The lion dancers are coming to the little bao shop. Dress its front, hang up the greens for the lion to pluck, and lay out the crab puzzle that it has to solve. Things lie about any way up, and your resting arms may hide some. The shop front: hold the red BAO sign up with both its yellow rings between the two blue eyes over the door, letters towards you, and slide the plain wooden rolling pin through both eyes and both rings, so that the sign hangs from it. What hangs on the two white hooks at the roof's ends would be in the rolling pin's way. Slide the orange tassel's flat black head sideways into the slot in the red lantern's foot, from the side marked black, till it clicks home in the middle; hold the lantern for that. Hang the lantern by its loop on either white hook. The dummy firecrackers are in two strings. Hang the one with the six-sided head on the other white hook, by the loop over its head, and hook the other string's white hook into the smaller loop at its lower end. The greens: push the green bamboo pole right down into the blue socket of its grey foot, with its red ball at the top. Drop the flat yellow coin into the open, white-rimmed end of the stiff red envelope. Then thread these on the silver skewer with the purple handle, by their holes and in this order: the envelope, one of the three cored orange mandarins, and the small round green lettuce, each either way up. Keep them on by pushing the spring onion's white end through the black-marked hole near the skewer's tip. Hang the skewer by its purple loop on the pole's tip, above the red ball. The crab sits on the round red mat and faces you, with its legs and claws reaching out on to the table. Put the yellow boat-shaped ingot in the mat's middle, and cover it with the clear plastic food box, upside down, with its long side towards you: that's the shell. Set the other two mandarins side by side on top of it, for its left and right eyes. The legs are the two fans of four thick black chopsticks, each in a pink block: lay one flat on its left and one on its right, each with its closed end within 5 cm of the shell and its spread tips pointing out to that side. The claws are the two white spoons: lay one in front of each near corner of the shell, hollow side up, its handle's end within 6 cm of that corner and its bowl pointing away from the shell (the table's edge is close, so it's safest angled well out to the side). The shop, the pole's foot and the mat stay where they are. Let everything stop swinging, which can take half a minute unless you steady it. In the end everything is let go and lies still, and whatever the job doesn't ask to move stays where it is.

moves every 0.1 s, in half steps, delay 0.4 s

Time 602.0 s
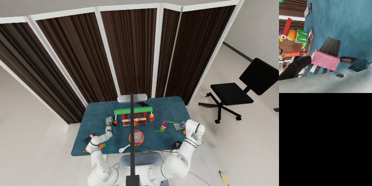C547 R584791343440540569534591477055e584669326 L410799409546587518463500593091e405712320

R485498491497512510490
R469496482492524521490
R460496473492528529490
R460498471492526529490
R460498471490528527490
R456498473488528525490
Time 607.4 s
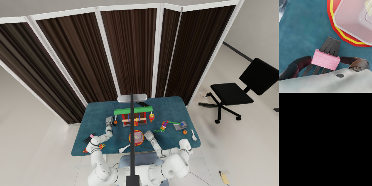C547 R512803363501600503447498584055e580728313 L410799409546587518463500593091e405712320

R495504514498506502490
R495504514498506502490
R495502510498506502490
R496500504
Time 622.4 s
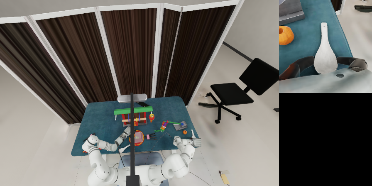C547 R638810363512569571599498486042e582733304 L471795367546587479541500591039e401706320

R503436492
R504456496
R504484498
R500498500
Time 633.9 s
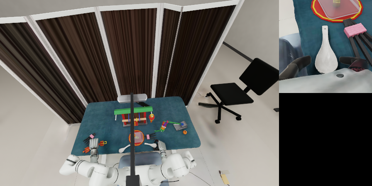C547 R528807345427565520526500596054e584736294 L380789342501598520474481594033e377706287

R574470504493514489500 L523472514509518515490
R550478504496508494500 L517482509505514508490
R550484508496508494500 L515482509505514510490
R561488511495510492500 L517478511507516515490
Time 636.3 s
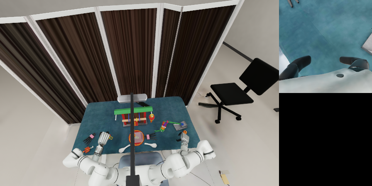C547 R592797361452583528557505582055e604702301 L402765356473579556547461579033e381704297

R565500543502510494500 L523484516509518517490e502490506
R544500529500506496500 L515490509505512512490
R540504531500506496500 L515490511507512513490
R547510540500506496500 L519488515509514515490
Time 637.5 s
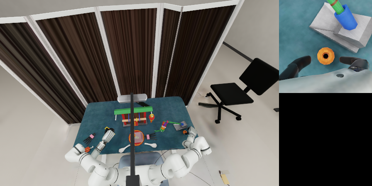C547 R619800379464587534568499573055e601703307 L413757365472558577579468553033e384700304

L532488526514526525490
L528492522512520521490
L523494520511516517490
L513500509505510508490
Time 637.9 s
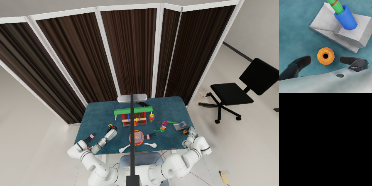C547 R619800379464587534568499573055e601703307 L421753372479541589593481531033e387698309

L512502507503508508490
L514502507503510508490
L513502509505510508490
L512502507505508508490
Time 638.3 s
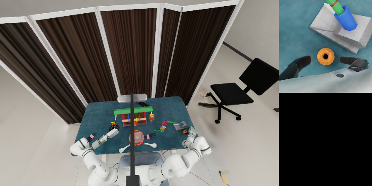C547 R619800379464587534568499573055e601703307 L425751376484532593597490520033e390697312

L512502507503508508490
L510502507503508508490
L510502507504508506490
L506504502502504504490
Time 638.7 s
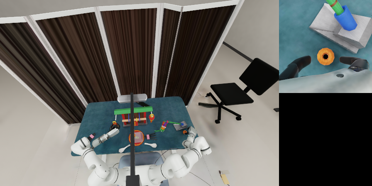C547 R619800379464587534568499573055e601703307 L427751378488528595599494514033e391697314

L504504500
L502504498
hold
hold
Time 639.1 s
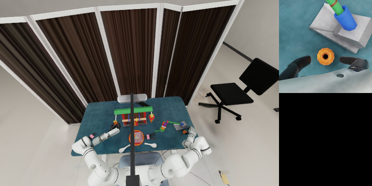C547 R619800379464587534568499573055e601703307 L429750380491525596600498510033e392697315

hold
L499502514498504498490
L498502528498506498490
L497498534
L498498530
L500498522
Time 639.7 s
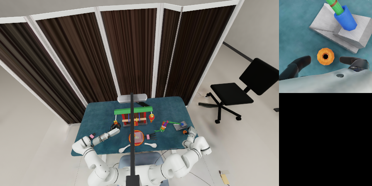C547 R619800379464587534568499573055e601703307 L429751380492526596600499509033e392698315

L501502518
L499504516
L499504514
L497504512
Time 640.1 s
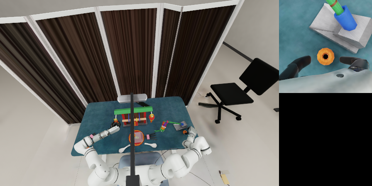C547 R619800379464587534568499573055e601703307 L428751386494526596600498507033e394701316

L497506510
L497508508
L498510506
L498506504
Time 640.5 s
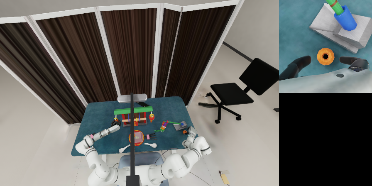C547 R619800379464587534568499573055e601703307 L429752389494526596600498506033e395703316

L498502502
hold
hold
hold
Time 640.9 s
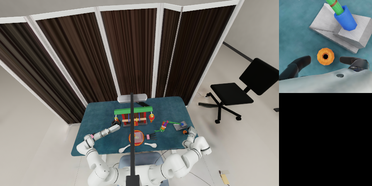C547 R619800379464587534568499573055e601703307 L429754390494526596600498506033e396706316

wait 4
R496516504500498500496
R494528506
R492534503
R494528502498498502500
R496518500
R496514500
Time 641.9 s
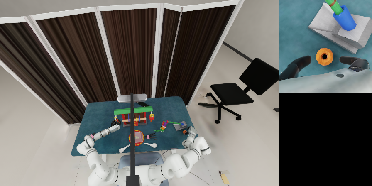C547 R619801379464586535568499573055e601704308 L428754390494526596600498507033e396706315

R496516500
R496518500
R496516500500498500500
R496516502
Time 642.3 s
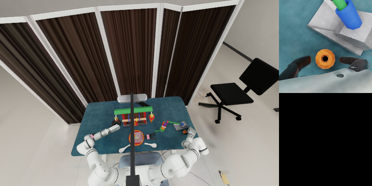C547 R618805380463586534567500574055e599709308 L428754390494526596600498507033e396706315

R496516500
R496510498
R498506498
hold
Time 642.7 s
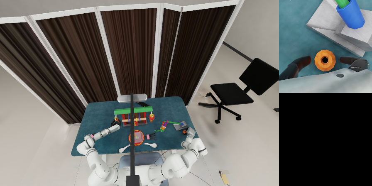C547 R618808381463586534567499574055e598711308 L428754390494526596600498507033e396706315

hold
R498502498
hold
hold
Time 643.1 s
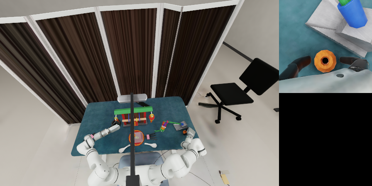C547 R618809381463586534567500574055e597712308 L428754390494526596600498507033e396706315

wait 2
R500502500500498500460
R500502500500498500460
R502500498498500500465
R500500498500500500465
R500500500500500500465
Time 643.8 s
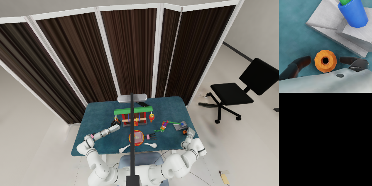C547 R617809381462586534566500575048e597712308 L428754390494526596600498507033e396706315

R500488500
R502474498
R504450500
R508434501
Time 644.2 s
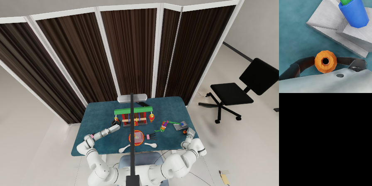C547 R617809380462586533566500575040e598712308 L428754390494526596600498507033e396706315

R506452502
R504480504
hold
hold
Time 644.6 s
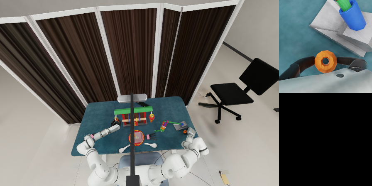C547 R617804379462587532566501575040e600707308 L428754390494526596600498507033e396706315

R500496502
R500496502
R500498502
hold
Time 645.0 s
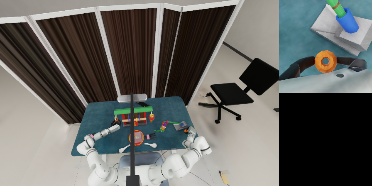C547 R618799380463587533566500575040e602702306 L428754390494526596600498507033e396706315

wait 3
R485480483502488500490 L500500500500500500540
R470462466504476498490 L500500500500500500540
R475460458504476496490 L500500500500500500535
R467464461504476496490 L500500500500500500512
R455466463502472498490 L500500500500500500506
R455470465502474498490
R455474465502476496490 L500500472500498496500
R447476462502476498490 L498498446498494494500
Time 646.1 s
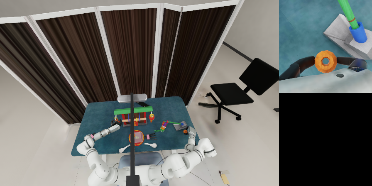C547 R612793375459586530554497584040e605697302 L428754390494526596600498507066e396706315

R443476462500474498490 L497500432497492492500
R468486476500486498490 L497498460498494496500
R466490477500486498490 L494512473497492492500
R450488470500482498490 L490520477497484488500
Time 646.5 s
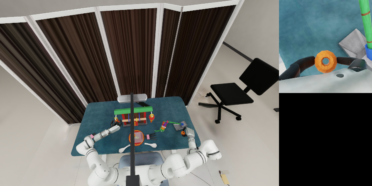C547 R602787368455586524537494593040e607692298 L429753387493525597600497508067e395705315

R437486463500478498490 L490530469495480484500
R460492475500486500490 L494520479497488488500
R460496475500486500490 L491518481497488488500
R448494472500482498490 L488518477497484486500
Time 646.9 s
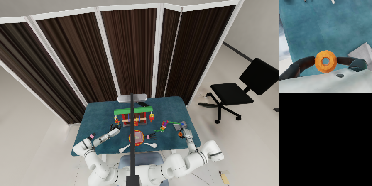C547 R591783362453587517522492597040e608689295 L427755378487527595598490516067e392704312

R432494467498480500490 L486526471493480483500
R456496477498488500490 L491516481495486490500
R455498481500488500490 L489516483497488490500
R441498480500484498490 L484518479497484486500
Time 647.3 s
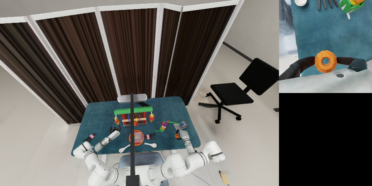C547 R580781357452587512510492599040e609688295 L425760373479531593595482527067e391709309

R426500474498480500490 L480524474495480484500
R449500484498488502490 L487514483497486490500
R449502486498488502490 L485514485497486490500
R437504485498484500490 L479516480495484486500
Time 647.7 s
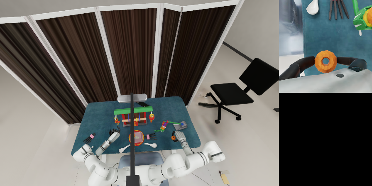C547 R572780353452588508501492600040e608689295 L423763370473535590590476536067e390713305

R423504484498482500490 L478522476495482484500
R447502490498488502490 L485514485497486490500
R446504494498490504490 L481512487497486490500
R438506495498486500490 L473514484495484486500
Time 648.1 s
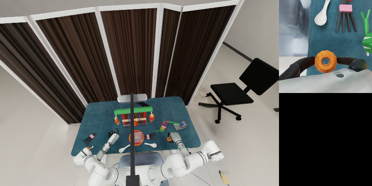C547 R558781350453588501488492599040e608691297 L419767365466541585582469548067e390719301

R420504496498484502490 L469518482495480484500
R446502498498488502490 L481510489497486490500
R446504502498490502490 L479510488495488490500
R437508505498488500490 L469512486495484488500
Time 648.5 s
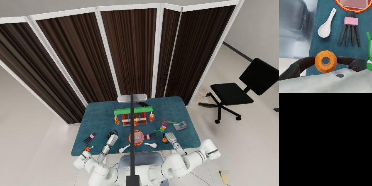C547 R547781349453588496479493597040e606694301 L415770362461547579573464557067e390722296

R417504506496484502490 L461514483495480486500
R446504504498488502490 L477510488497486490500
R447502510498490502490 L475508490497486490500
R441508516498488500490 L469510490495484486500
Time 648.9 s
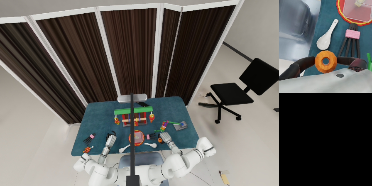C547 R537782349454589492472494596040e603698305 L410773360458552574565460565067e389724293

R422506518498486502490 L461512487493480485500
R449506510498490502490 L473508490495486492500e490498479
R449506514498490502490 L469506492495486492500e490496479
R442510522496488500490 L463508489495484488500
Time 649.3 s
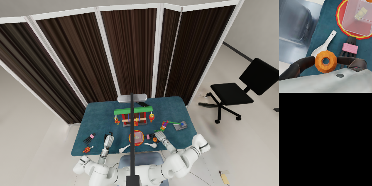C547 R523783352455588486462495593040e598701313 L403775357454559567552457574067e389726289

R428508525498486500490 L455510489495482486500
R451506516498492500490 L469508492495486492500
R451506516498492502490 L467506491495486492500
R444510524498490500490 L461508491495484488500
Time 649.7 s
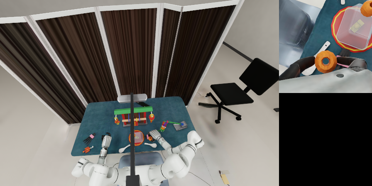C547 R514785355456588482457497590040e592703320 L398777356452564560542456580067e387725286

R432510529498488500490 L451510488493480487500
R452508521498492500490 L469506492495486492500
R454508521498492502490 L469506492495486492500
R446512528496492502490 L461510491493484487500
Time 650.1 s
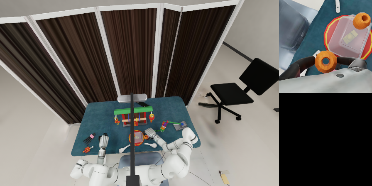C547 R503786359457587478451498587040e584704326 L391779354452570553529456585067e386724284

R435514533498490500490 L451510488493480487500
R456510523498492500490 L467506491497486492500
R481504507 L461510487493482489500
L443516482489474483500
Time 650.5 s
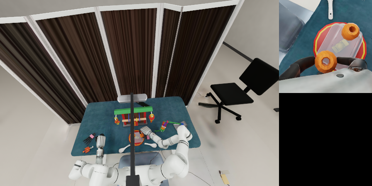C547 R492788364458587474445499584040e577704331 L384780352452576544516458589067e384723283

L455510487493482487500
L457512483493480487500
L447518478489474483500
L436522471487468481500
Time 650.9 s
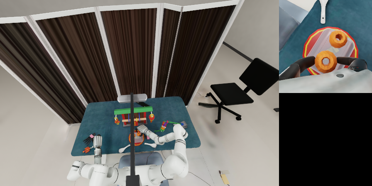C547 R485789368459586471442499581040e571705334 L375783350454582534501462592067e382720282

L438526467487468481500
L443528464487468481500
L445528464487468481500
L453528464489470483500
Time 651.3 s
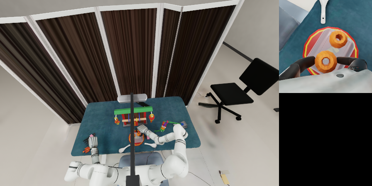C547 R485789368459586471442500581040e570705334 L363787345460590519478470593067e380716280

L460526469491474485500
L468522474493478489500
L479508486496488496500
L485506489496492496500
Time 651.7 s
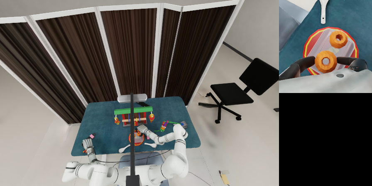C547 R485789368459586471442500581040e570705334 L354792339468595505457481588067e378712279

L483508489496490496500
L483508487496490496500
L487506491496492496500
L488504493496494496500
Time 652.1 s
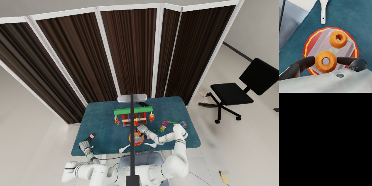C547 R485789368459586471442500581040e570705334 L348796334475597497445488583067e377711279

L488504495498494498500
L488504497498494498500
L490504495
L492504495498496498500
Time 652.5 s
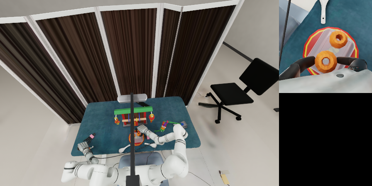C547 R485789368459586471442500581040e570705334 L345798331479597492439493579067e377710279

L492500497
hold
L500496504
L500496504
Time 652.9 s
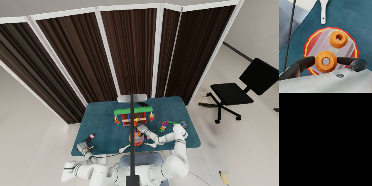C547 R485789368459586471442500581040e570705334 L344799330481598491436495577067e377710279

L500496504
hold
hold
hold
R500510500
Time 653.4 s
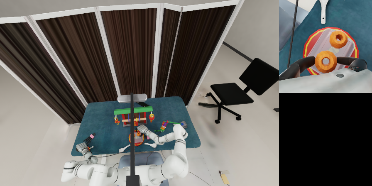C547 R485789368459586471442500581040e570705334 L343799330481598490435495576067e377710279

R500516500
R502518500
R502514500
R502514500
R502516500
R504516500
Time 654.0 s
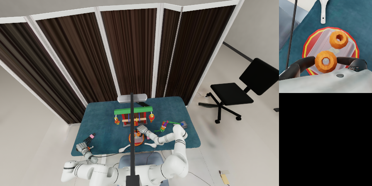C547 R484791368459586471442500581040e570706334 L343799330481598490435495576067e377709279

R504512500
R504506500
R502504502
hold
